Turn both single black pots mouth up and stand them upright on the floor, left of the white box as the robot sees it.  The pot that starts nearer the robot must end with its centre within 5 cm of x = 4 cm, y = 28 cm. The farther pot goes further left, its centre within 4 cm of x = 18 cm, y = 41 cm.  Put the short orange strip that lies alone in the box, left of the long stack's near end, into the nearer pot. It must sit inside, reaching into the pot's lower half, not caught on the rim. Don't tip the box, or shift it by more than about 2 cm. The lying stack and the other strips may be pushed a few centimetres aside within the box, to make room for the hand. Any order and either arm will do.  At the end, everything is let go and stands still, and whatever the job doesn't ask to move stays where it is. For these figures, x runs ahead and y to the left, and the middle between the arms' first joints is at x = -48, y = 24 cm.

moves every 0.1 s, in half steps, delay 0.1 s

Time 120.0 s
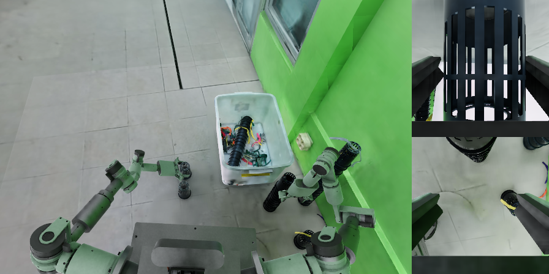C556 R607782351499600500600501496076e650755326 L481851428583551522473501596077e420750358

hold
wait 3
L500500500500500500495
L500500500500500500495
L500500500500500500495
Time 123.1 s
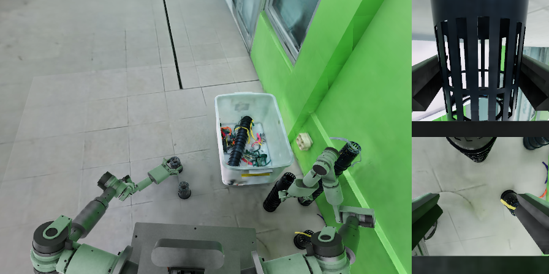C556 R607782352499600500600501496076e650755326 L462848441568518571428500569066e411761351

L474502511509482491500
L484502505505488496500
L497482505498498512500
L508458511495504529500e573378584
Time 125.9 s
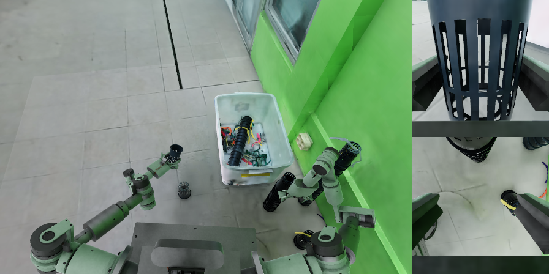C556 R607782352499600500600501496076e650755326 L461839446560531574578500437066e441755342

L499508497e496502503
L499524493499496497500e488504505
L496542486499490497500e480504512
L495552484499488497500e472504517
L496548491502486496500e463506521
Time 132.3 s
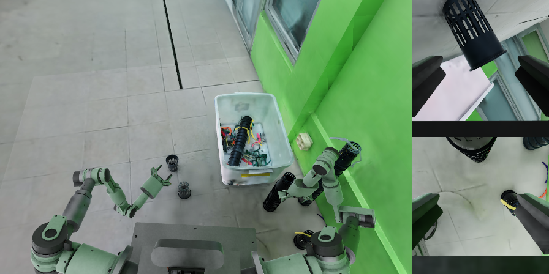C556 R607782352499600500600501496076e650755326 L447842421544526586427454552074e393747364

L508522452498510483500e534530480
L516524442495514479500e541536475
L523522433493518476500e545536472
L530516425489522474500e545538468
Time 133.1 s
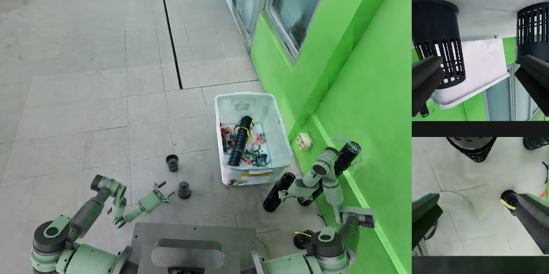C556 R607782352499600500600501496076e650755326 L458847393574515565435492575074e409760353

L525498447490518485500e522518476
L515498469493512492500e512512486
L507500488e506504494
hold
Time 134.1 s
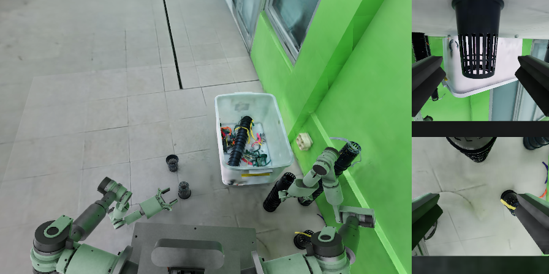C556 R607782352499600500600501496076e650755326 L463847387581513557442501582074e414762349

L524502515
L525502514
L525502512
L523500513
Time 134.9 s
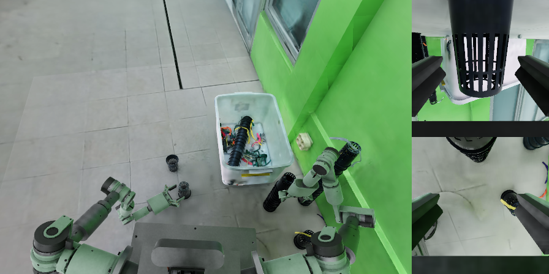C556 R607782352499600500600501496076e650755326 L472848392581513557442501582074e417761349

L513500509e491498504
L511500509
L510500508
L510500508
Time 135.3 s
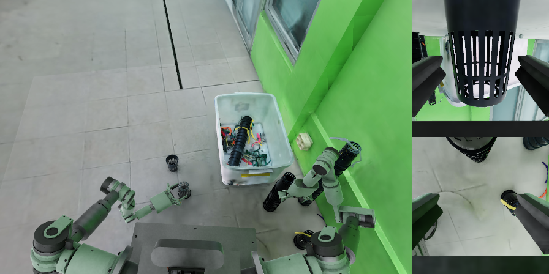C556 R607782352499600500600501496076e650755326 L475848394581513557442501582074e417761350

L508500507
L508500507
L506500506
L507500504
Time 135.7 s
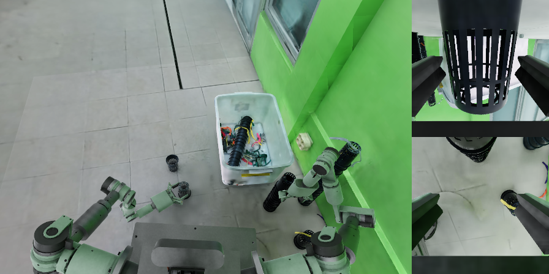C556 R607782352499600500600501496076e650755326 L477848395581513557442501582074e418760350

L507500504
L504500502e489500503
L504500502e488500505
L503500504
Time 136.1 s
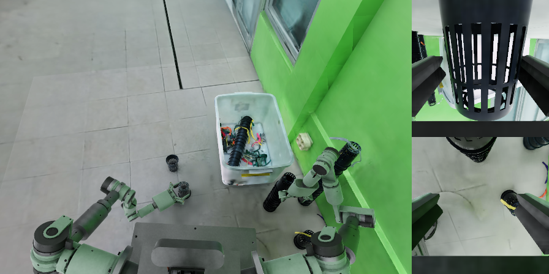C556 R607782352499600500600501496076e650755326 L478848396581513557442501582074e417760350

L503500504
L503500504
L505500503
L505500503
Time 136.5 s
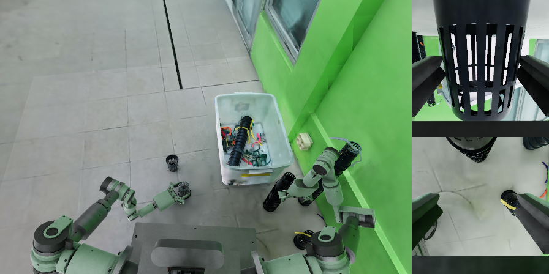C556 R607782352499600500600501496076e650755326 L479848397581513557442501582074e417760350

L504500502
L504500502
L504500502
L504500502
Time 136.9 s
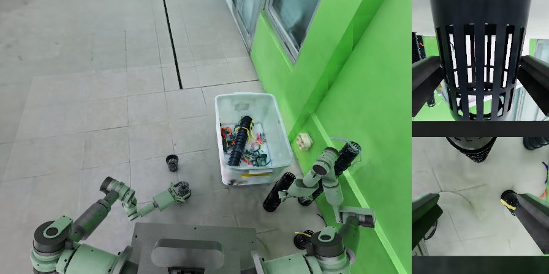C556 R607782352499600500600501496076e650755326 L479848397581513557442501582074e417760350

L505500503
L503500504
Le489502503
Le489502503
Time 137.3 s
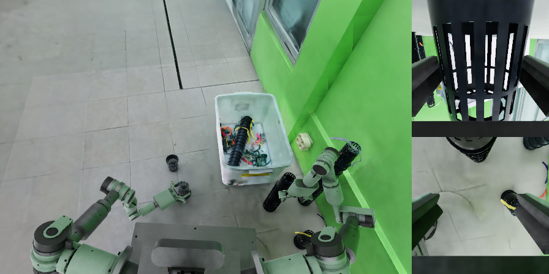C556 R607782352499600500600501496076e650755326 L481848397581513557443501582074e417760350

hold
hold
hold
L500500500500500500495
L500500500500500500495
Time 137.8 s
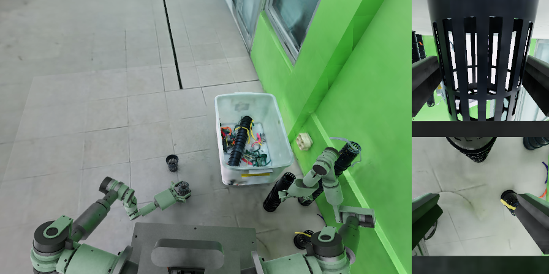C556 R607782352499600500600501496076e650755326 L481848398581513557442501582074e416760351

L502500501500500500495
L500500500500500500495
L500500500500500500495
L500500500500500500495
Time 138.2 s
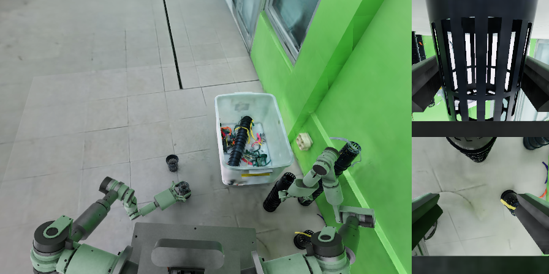C556 R607782352499600500600501496076e650755326 L481848398581513557442501582066e416760351

L500500500500500500495
L501500498500500500495
L500500500500500500495
L528470504508500511509
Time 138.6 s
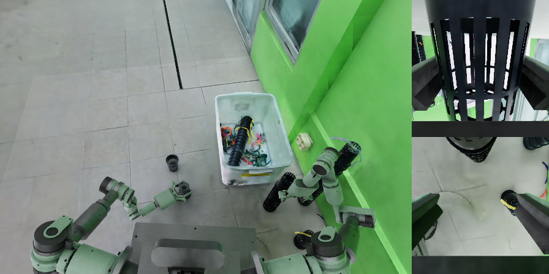C556 R607782352499600500600501496076e650755326 L481848398581513557442501582065e419756352

L553442507514500524500
L564428508515500527500
L565422515517500528500
L539454508540510540500e548434513
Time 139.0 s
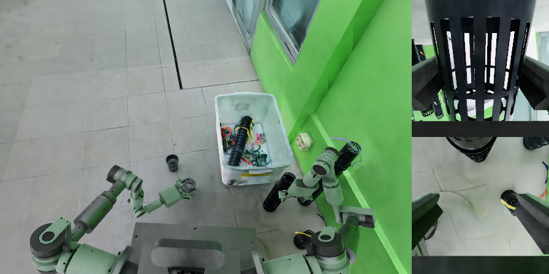C556 R607782352499600500600501496076e650755326 L492835399577522559444479580065e430743357

L514482508568520551500e529482493
L500502500570520555500
L500500500570520555500
L504498497571522553500
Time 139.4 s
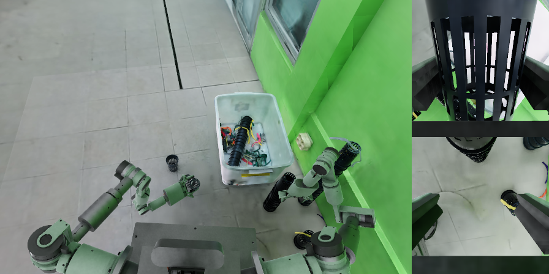C556 R607782352499600500600501496076e650755326 L493833400577523560477423559065e439738355

L503500499571522553500e517504486
L503500499572522556500e508500493
L500498500570520555500
L500500500570520555500
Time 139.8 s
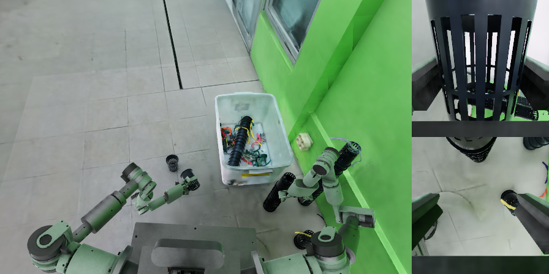C556 R607782352499600500600501496076e650755326 L493833400577523559523403508065e445739350

L501500498573522554500e522506476
L504498497573522554500e514506483
L501500498570520555500
L500500500570520555500
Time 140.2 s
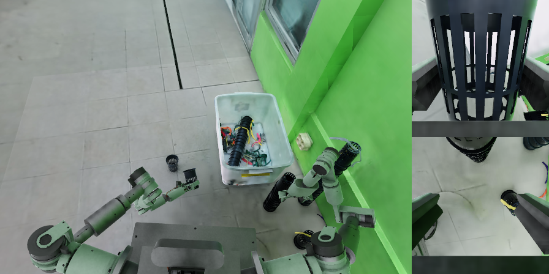C556 R607782352499600500600501496076e650755326 L494833400578522559556433451065e450740345

L503500499570520555500e498498504
L500500500537510528500e492498510
L499500502505502503500
hold
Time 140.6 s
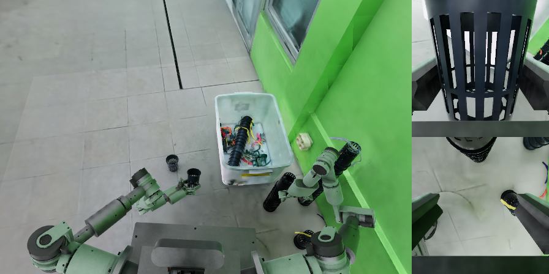C556 R607782352499600500600501496076e650755327 L494833400578523559563466430065e451740344

hold
hold
R469470510501508514480
R438440521501516528480
R427430524500516532466e479476543
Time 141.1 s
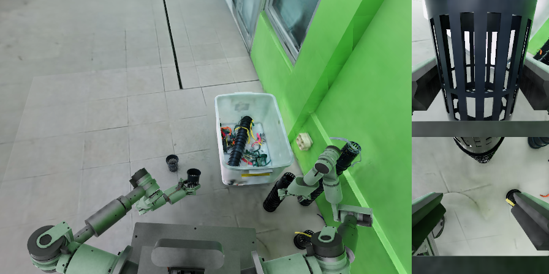C556 R601776354489599501599511489054e647754330 L494833400578523559563466430065e451740344

R428430522503516531482e492470535
R431430521503516531471
R430430523500518532482
R458460513501510519490e499484513
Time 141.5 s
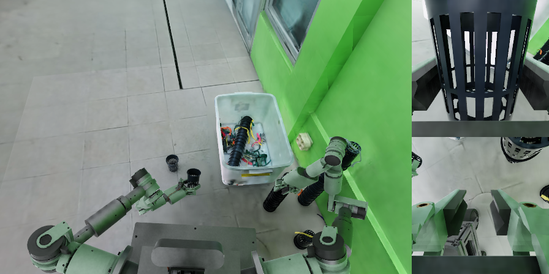C556 R585761359466594505591534475014e643751337 L494833400578523559563466430065e451740344

R491490504e520486497
hold
hold
hold
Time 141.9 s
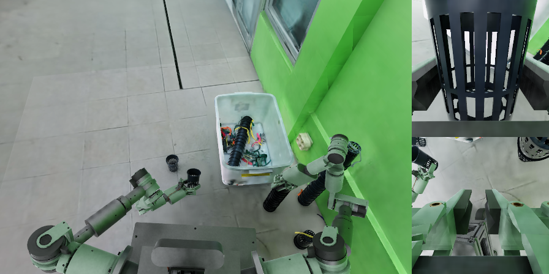C556 R584759359464593506590537475015e642750339 L494833400578523559563466430065e451740344

R493500508499504502500e495500504
R476500528495514504500e483502511
R453498556490528510500e466504520
R433500584488540514500e452504528
R419506606483550514500e440504533
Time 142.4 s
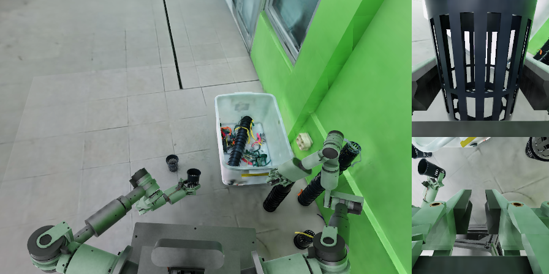C556 R575759371459591508580540455015e635750343 L494833400578523559563466430065e451740344

R414514622480556512500e427500537
R413524632479562509500e419498540
R412536634482564504500e412494538
R420548632483564498500e410490535
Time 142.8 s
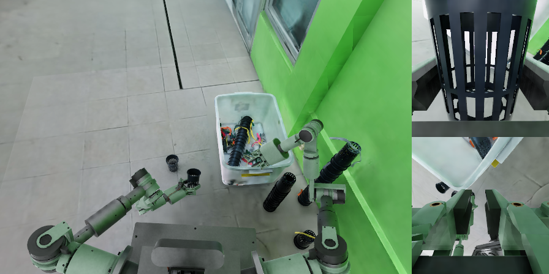C556 R556765399458590514547535418015e619750350 L494833400578523559563466430065e451740344

R431556624487562491500e409486532
R443558610492556486500e412484527
R456554597497550485500e419484522
R469546581502542485500e430484516
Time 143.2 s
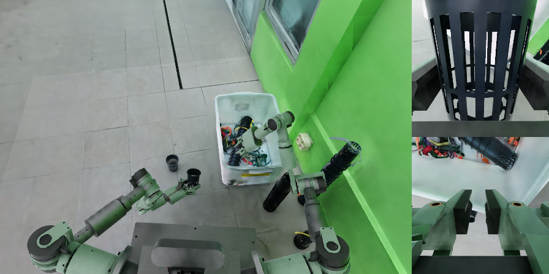C556 R544777423475594523508526404015e602747356 L494833400578523559563466430065e451740344

R479538564504532484500e441486511
R488526546505524487500e457488508
R493512526502514492500e475492504
R498502508e490496501
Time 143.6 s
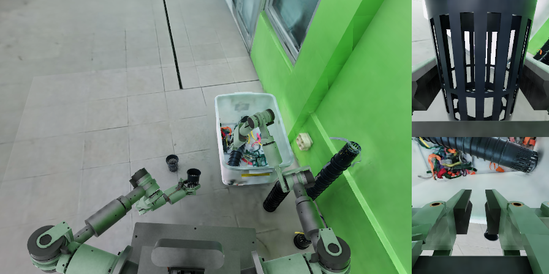C556 R541783433488595529493528404015e592745358 L494833400578523559563466430065e451740344

hold
hold
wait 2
R497508505e499506497
R492530523503502504500e491514491
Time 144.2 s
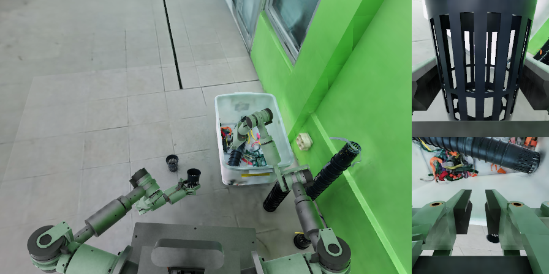C556 R541784434489595529492528404015e590745358 L494833400578523559563466430065e451740344

R489562540503504506500e484524484
R489594549503506506500e476532478
R491622550502506505500e467536473
R494646540501504503500e465538469
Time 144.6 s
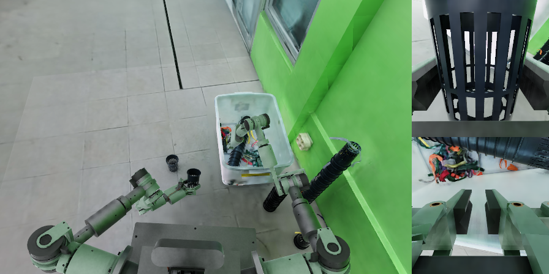C556 R539802445486594532488531406015e586750354 L494833400578523559563466430065e451740344

R497662521503502499500e466542463
R497666501502500496500e467540461
R496660482500498496500e469534465
R493638471498496495500e474526469
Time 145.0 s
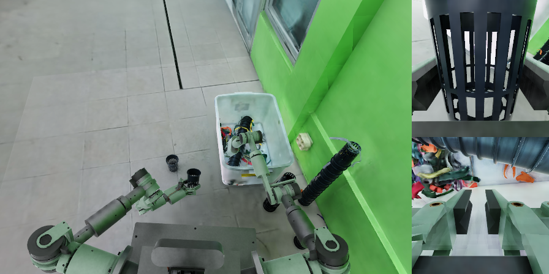C556 R539837446487593534488532406015e579758347 L494833400578523559563466430065e451740344

R493608471498496495500e479518477
R494564478e488512484
R497524489e497506494
R499504497
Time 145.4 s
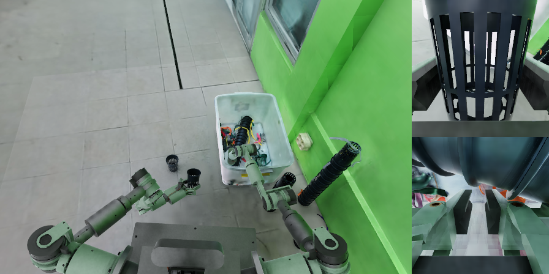C556 R537852441489594532491531405015e576761343 L494833400578523559563466430065e451740344

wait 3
R502500501
R503500504
R503500504
R504498505
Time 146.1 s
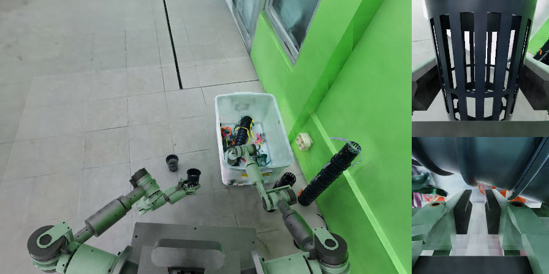C556 R538852442489594532491531406015e576761343 L494833400578523559563466430065e451740344

R504500505
R503500504
hold
hold
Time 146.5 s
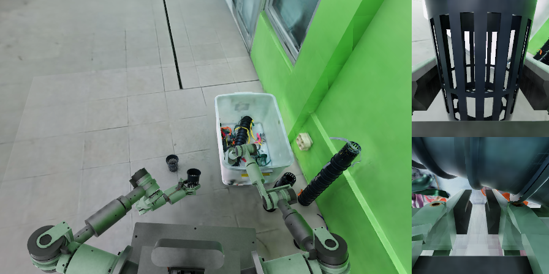C556 R538852442489594532491531406015e576760344 L494833400578523559563466430065e451740344

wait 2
R500502500
R502504501
hold
R499502502
R499504502
R499504502
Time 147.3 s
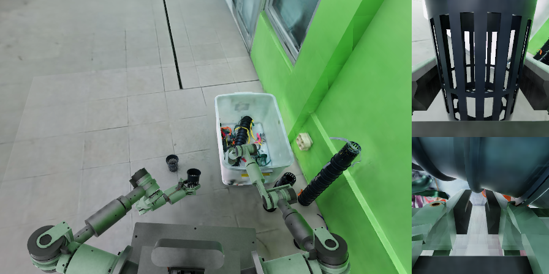C556 R538853443489594532491531406015e576760344 L494833400578523559563466430065e451740344

R499504502
R501504503
R501504503
R499504502
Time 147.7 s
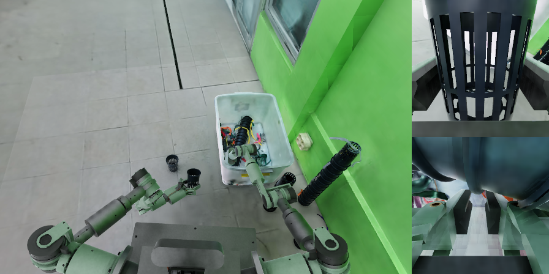C556 R538854443489594532491531406015e575759345 L494833400578523559563466430065e451740344

R499504502
R499504502
R499504502
R499506502
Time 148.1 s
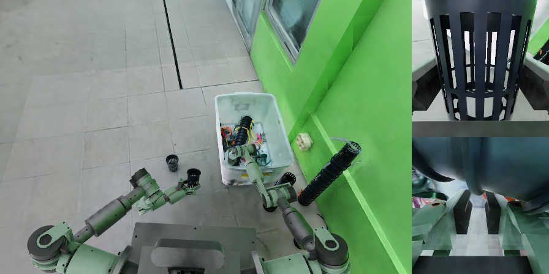C556 R538855444489594532491531406015e575758346 L494833400578523559563466430065e451740344

R499504502
R499504502
R499506502
R499504502
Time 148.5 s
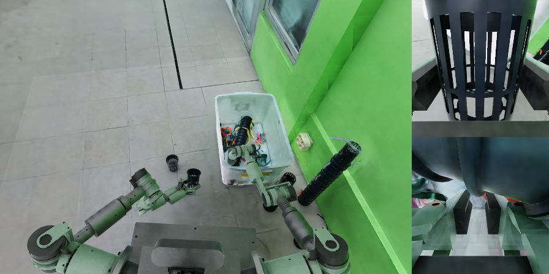C556 R538856444489594532491531406015e575757346 L494833400578523559563466430065e451740344

R499504502
R501504503
R502504501
R500504500
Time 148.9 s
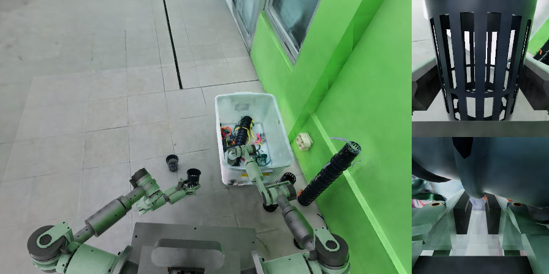C556 R538857444489594532491531406015e574756347 L494833400578523559563466430065e451740344

R499504502
R499504502
R500500500
R500500500
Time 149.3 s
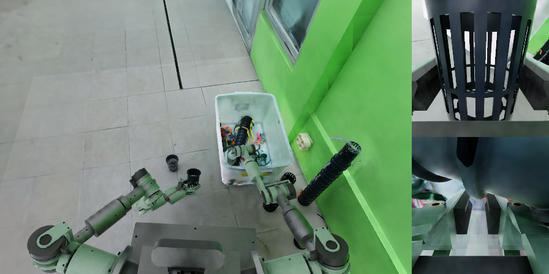C556 R537857445489594533491532406015e574755348 L494833400578523559563466430065e451740344

hold
hold
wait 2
R501492498
R503484495
